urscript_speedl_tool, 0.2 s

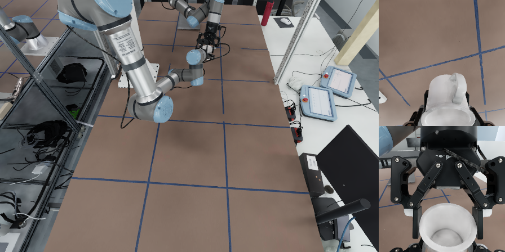R 123 812 1162, 32 49 81, 93 0 -37, 68. L 120 782 1154, -18 87 -46, 93 0 -36, 78. Camera 994, 1 82 58, 100 -1 0

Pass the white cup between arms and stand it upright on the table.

speedl(in_tool([0.000, 0.000, 0.000, 0.00, 0.00, 0.00]), a=5) # right
rq_move(174) # right
speedl(in_tool([0.000, 0.000, 0.000, 0.00, 0.00, 0.00]), a=5) # left
rq_move(0) # left
